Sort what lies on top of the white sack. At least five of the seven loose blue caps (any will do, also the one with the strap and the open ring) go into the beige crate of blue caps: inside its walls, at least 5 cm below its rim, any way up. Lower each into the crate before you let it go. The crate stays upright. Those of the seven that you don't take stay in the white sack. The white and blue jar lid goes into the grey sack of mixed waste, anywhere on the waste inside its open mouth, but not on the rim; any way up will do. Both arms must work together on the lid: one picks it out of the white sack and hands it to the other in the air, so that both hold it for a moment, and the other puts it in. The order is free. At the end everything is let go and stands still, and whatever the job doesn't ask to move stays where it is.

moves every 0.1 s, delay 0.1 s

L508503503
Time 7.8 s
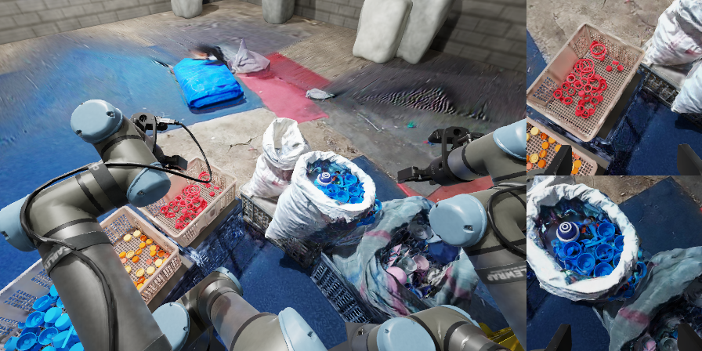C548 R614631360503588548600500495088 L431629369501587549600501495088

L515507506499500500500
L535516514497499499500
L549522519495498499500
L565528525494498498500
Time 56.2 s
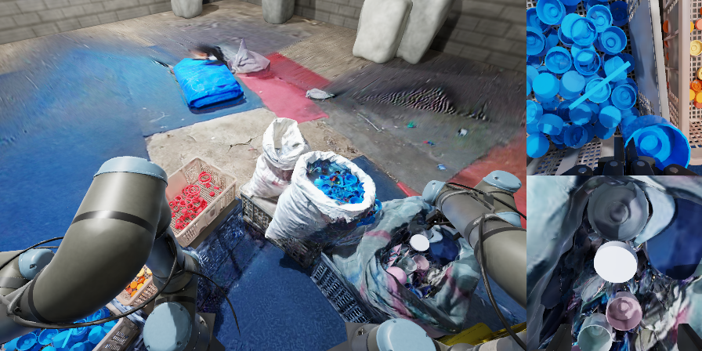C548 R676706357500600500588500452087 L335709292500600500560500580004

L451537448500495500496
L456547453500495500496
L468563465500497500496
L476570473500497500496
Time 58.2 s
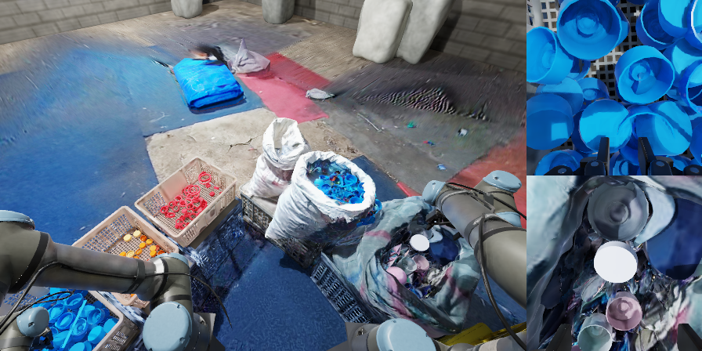C548 R676706357500600500588500452087 L313758269501600500553500585028

L503425505500501501500
L508422510
L519426523500504500500
L527431531500505500500
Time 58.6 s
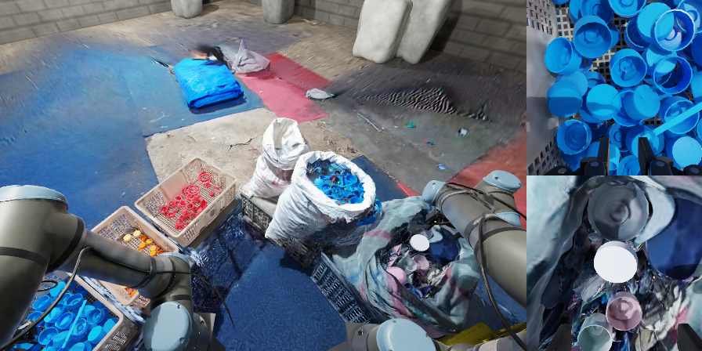C548 R676706357500600500588500452087 L314737270500600500554500584028

L538446543501507500500
L545457548501508500500
L551472556501509500500
L552478558500509500500
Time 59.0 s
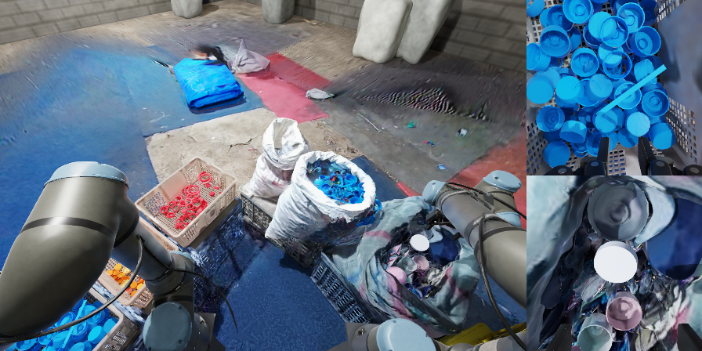C548 R676706357500600500588500452087 L329715286501600501561499579028

L553484559500509500500
L554485559500509500500
L555486559501509500500
L555486559501509500500
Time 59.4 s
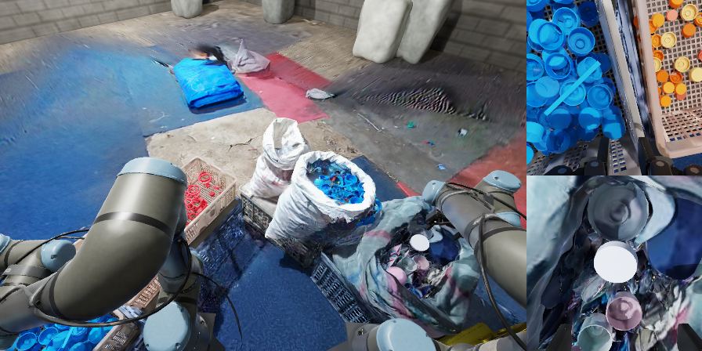C548 R676706357500600500588500452087 L348709307501600501570499572028

L555486557501510499500
L557487557500510499500
L559487555501510500500
L561488553501509500500
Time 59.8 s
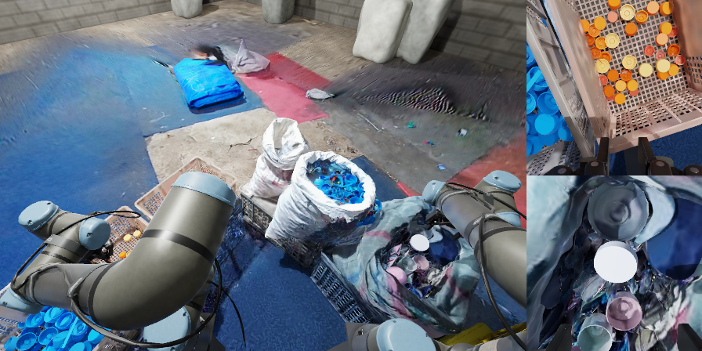C548 R676706357500600500588500452087 L368704327502600501578498563028

L563488550501510500500
L564489548500510499500
L566489546501510500500
L567490544501509500500
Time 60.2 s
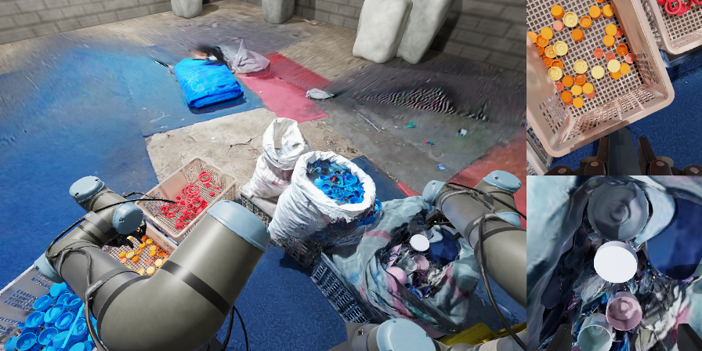C548 R676706357500600500588500452087 L391700345502600501585497552028

L570491541501510500500
L571491539501510500500
L573493535501510499500
L574493533501509499500
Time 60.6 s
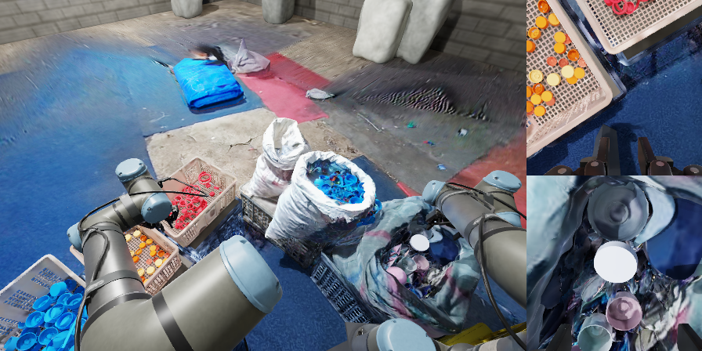C548 R676706357500600500588500452087 L416697359503600502591497542028

L575494529501510499500
L576495527501510500500
L577496524501510500500
L578496522501509500500
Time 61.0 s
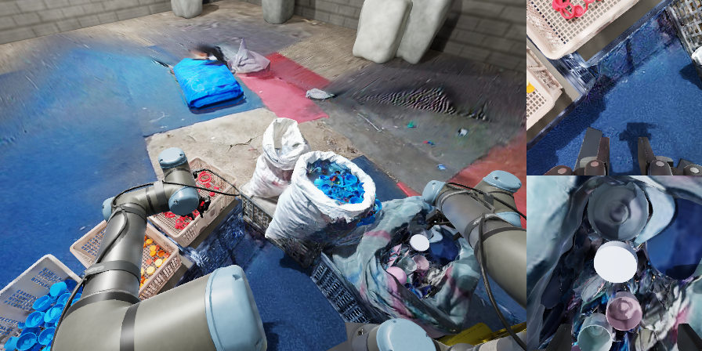C548 R676706357500600500588500452087 L443695369503600503595496530028

L579497519501509500500
L580498517501510500500
L580499514501510500500
L581499512501510500500
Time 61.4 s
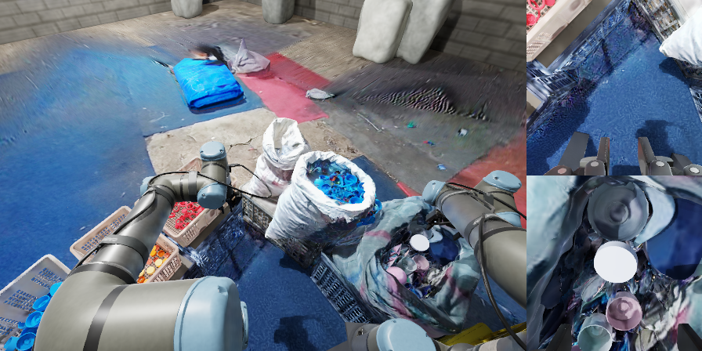C548 R676706357500600500588500452087 L472695376504600503598496518028

L580499511500509500500
L580499511500509500500
L580499511501509499500
L580500510501509499500
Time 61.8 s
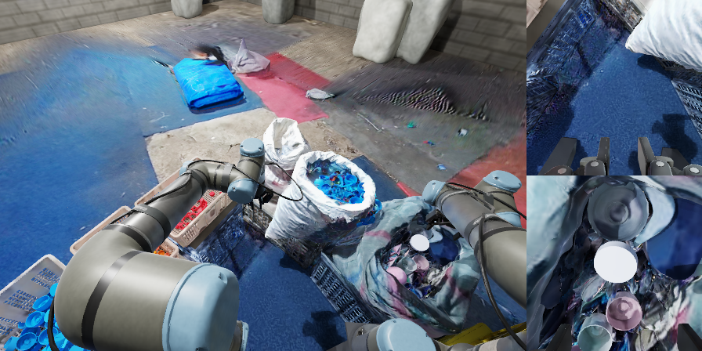C548 R676706357500600500588500452087 L500694380504600503600496507028

L581500511501509499500
L581500511501509500500
L581500510501509500500
L580500510501509500500
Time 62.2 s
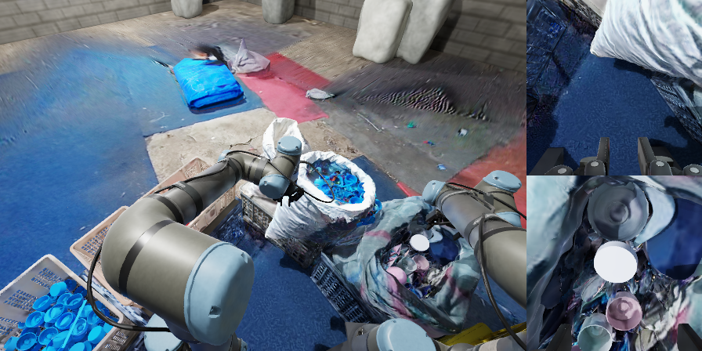C548 R676706357500600500588500452087 L529694384505600504600495495028

L581500510500509500500
L581500510500510500500
L580500510501510500500
L580500510501510500500
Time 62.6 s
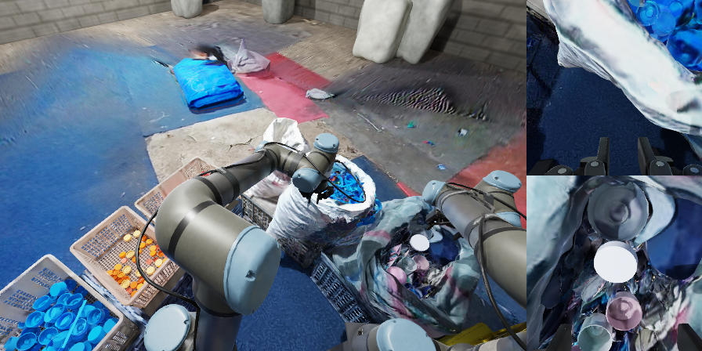C548 R676706357500600500588500452087 L558694387506600504598495483028

L577501509501509500500
L575500509500508500500
L562501508501507500500
L552501507501506501500
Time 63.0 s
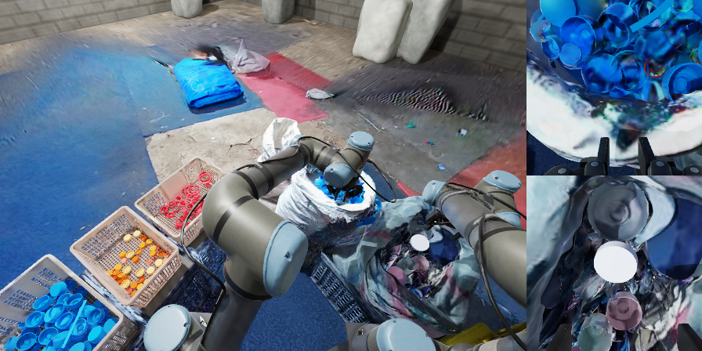C548 R676706357500600500588500452087 L586694391507600505596495473028

L534501504501504501500
L524500502
L510500500
L504500500
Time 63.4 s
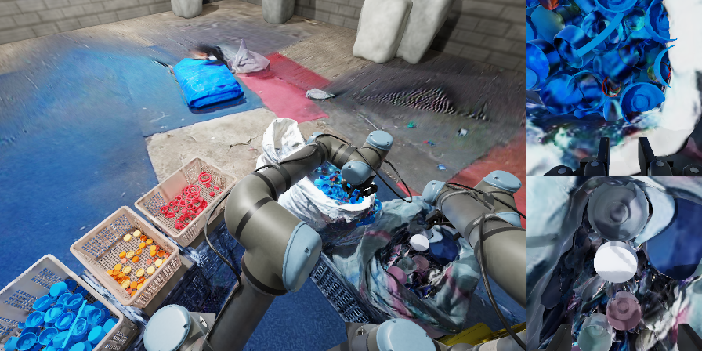C548 R676706357500600500588500452087 L598694392506600505595496468028

hold
hold
L502505505498501501500
L503510510497501503500
L505521517496500504500
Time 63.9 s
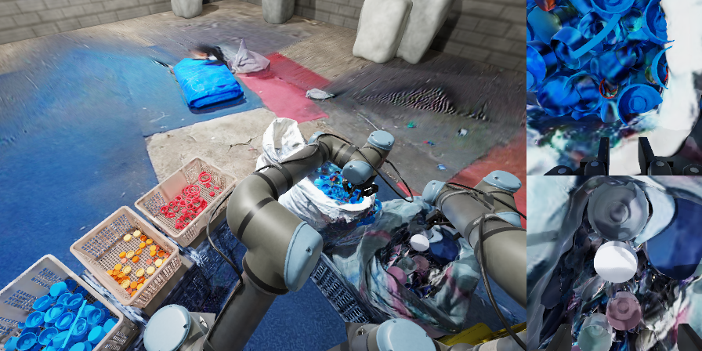C548 R676706357500600500588500452087 L599695393505600504595496468028

L504529518496500505500
L503534514497500503500
L501535507
L500527501
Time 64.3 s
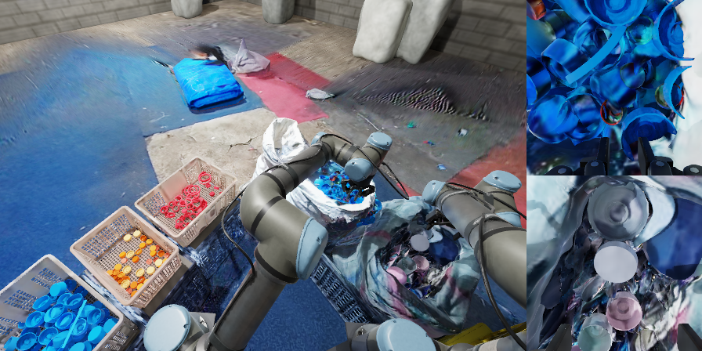C548 R676706357500600500588500452087 L600705399500600500595500468028

L500520500
L500508500500500501472
L501504500500500501472
L500500500500500500474
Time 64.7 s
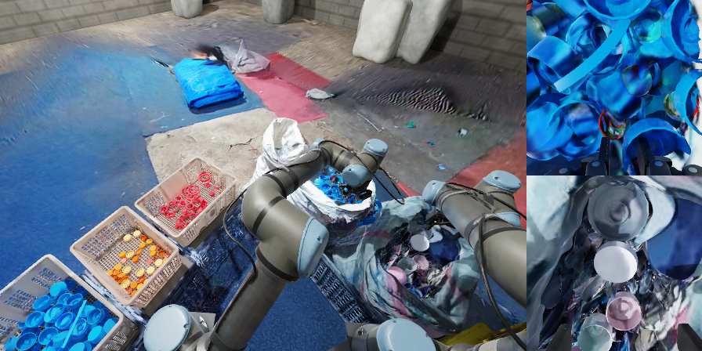C548 R676706357500600500588500452087 L600711399500600500595500468017

L501500499500500500491
L499491500
L499480502
L493461504
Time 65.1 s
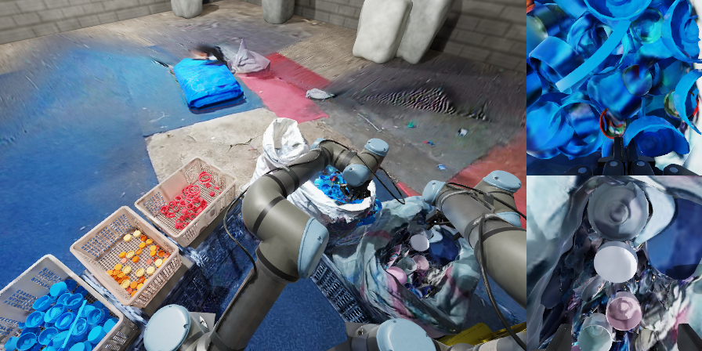C548 R676706357500600500588500452087 L600710399499600500595501468004

L487445506
L482451503
L483466500
L489486498
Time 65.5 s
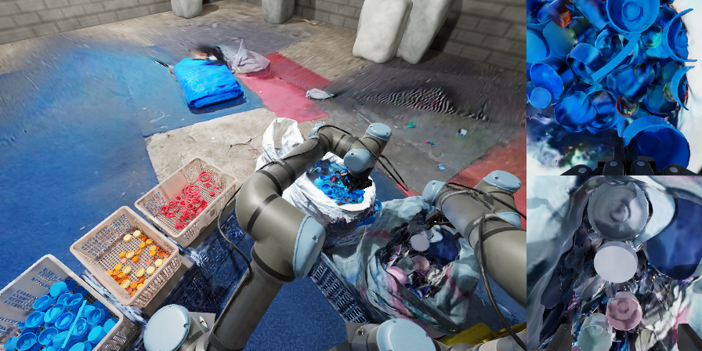C548 R676706357500600500588500452087 L595695400499600500595501468004

L495493499
hold
L500498501
L500498501
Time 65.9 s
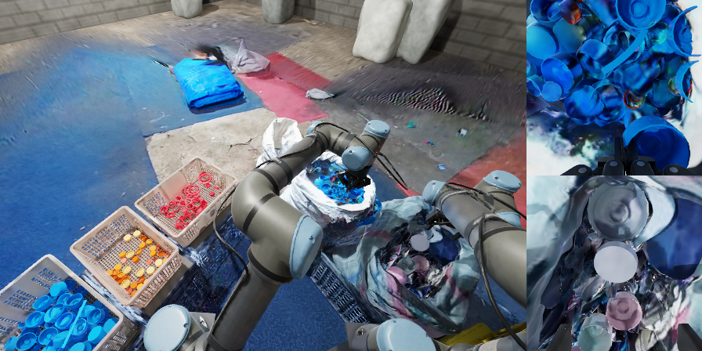C548 R676706357500600500588500452087 L593692400499600500595501468004

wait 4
L492500498500499500496
L483500497500498500496
L459501492500495500496
L442501490500493500496
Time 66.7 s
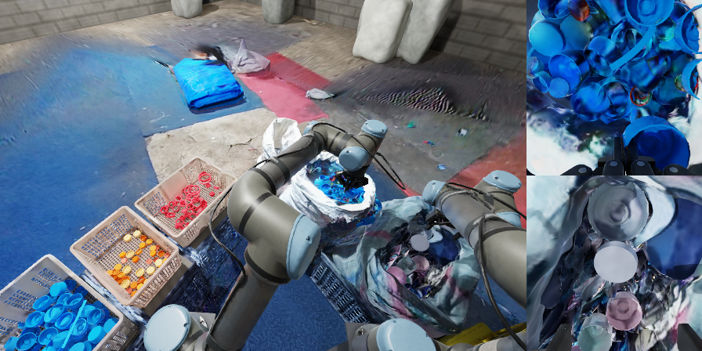C548 R676706357500600500588500452087 L589692399500600500595500469004

L425501486500491500496
L422500486500491500496
L419501485500490500496
L419501485500490500496
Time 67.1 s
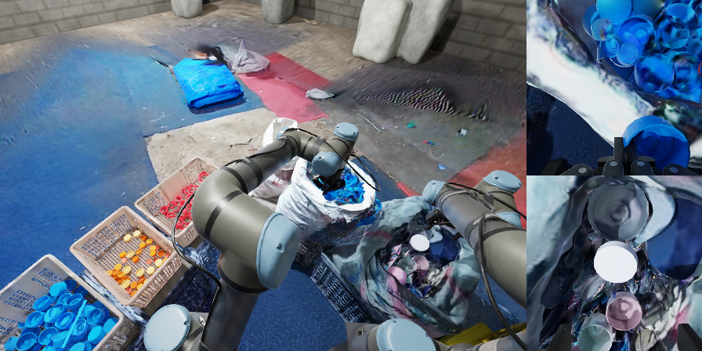C548 R676706357500600500588500452087 L564692395500600500598500479004

L419502485500490500496
L420502485500491500496
L420502486500491500496
L420501486500491500496
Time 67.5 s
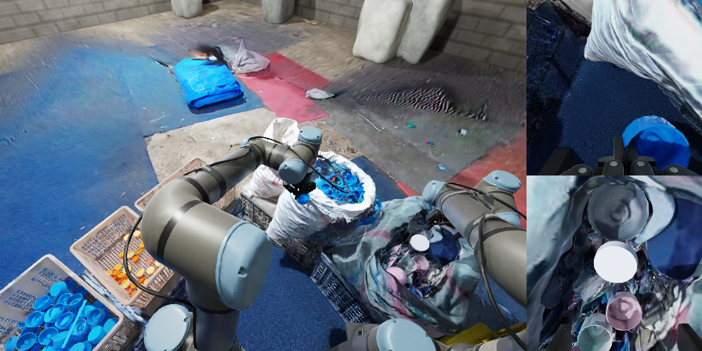C548 R676706357500600500588500452087 L534693390500600500600500491004

L419501485500490500496
L419502485500490500496
L419502485500490500496
L420502486499491500496
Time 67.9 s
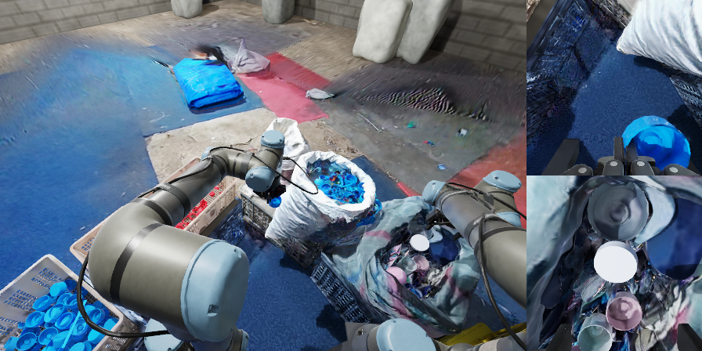C548 R676706357500600500588500452087 L505693385500600500600500504004

L420502485500491500496
L420502485499491500496
L420503483500491500496
L420502483499490500496
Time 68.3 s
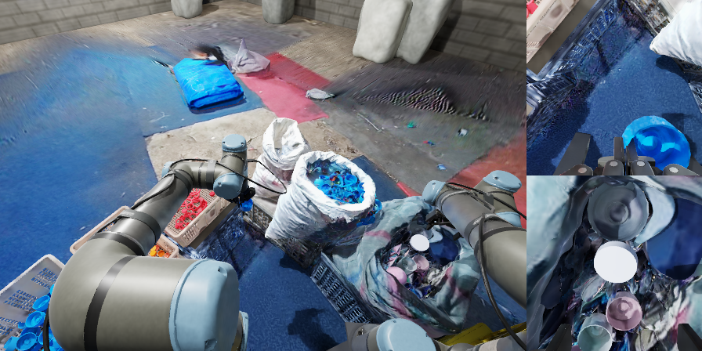C548 R676706357500600500588500452087 L476693380500600500599500515004

L421504480500490500496
L421503479500490500496
L421505476500491500496
L422505475500491500496
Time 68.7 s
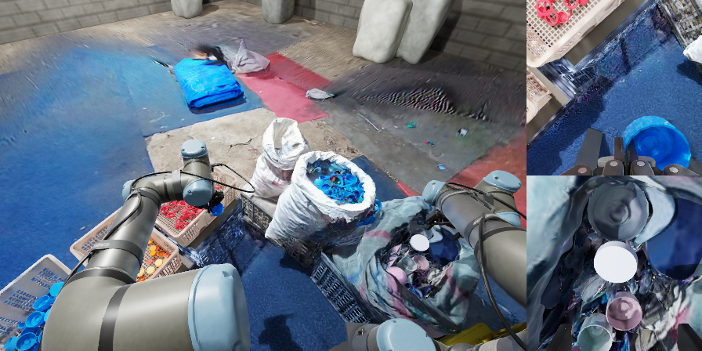C548 R676706357500600500588500452087 L448694373500600501596500527004

L423506471499490500496
L425506470499490500496
L426506467499490500496
L427507466500490500496
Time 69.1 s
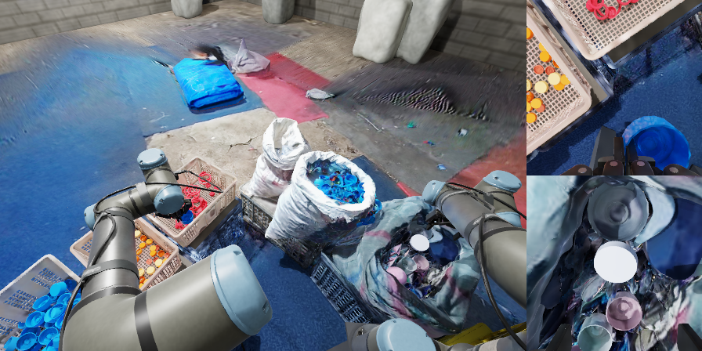C548 R676706357500600500588500452087 L420696364500600500592500539004

L427508463500490500496
L428509462500490500496
L430509459499491499496
L431510458499490499496
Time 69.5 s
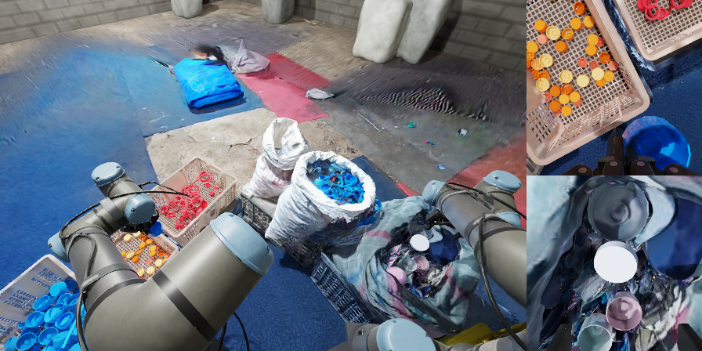C548 R676706357500600500588500452087 L393698351500600501587500550004

L432510455499490499496
L433510455500490500496
L435511452500491500496
L436512451500491500496
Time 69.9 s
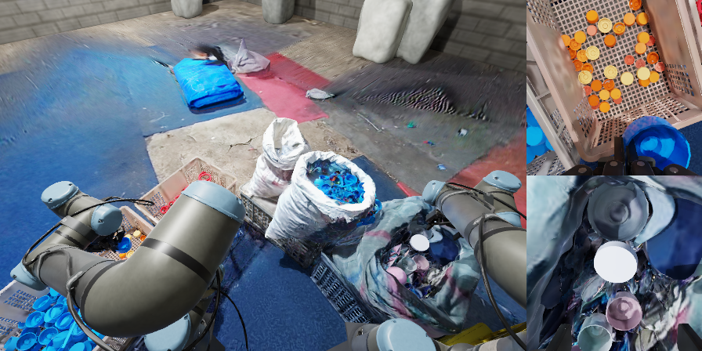C548 R676706357500600500588500452087 L369701335500600500580500560004

L437512449500490500496
L438512448500490500496
L439512447500490500496
L440513447500491499496
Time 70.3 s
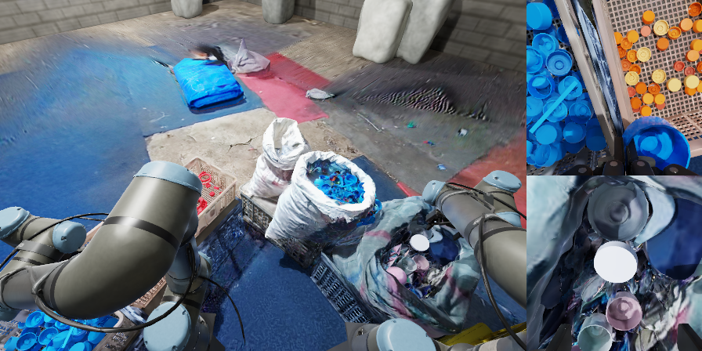C548 R676706357500600500588500452087 L346705317499600500572500569004

L440513447500491499496
L440513447500491499496
L440518448500491500496
L441522449500491500496
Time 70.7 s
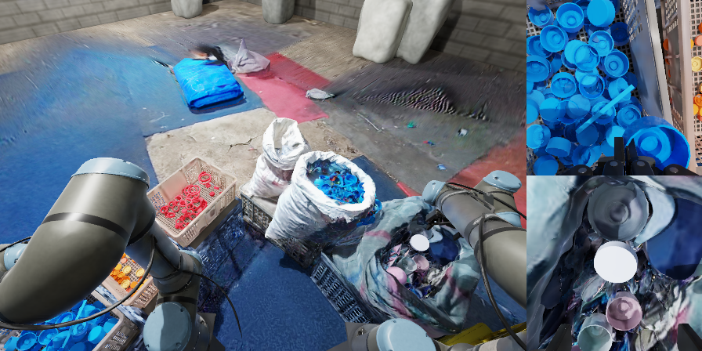C548 R676706357500600500588500452087 L324709298500600500564500577004

L447538453500492500496
L452548457500492499496
L465565469500494499496
L473572477500496499496
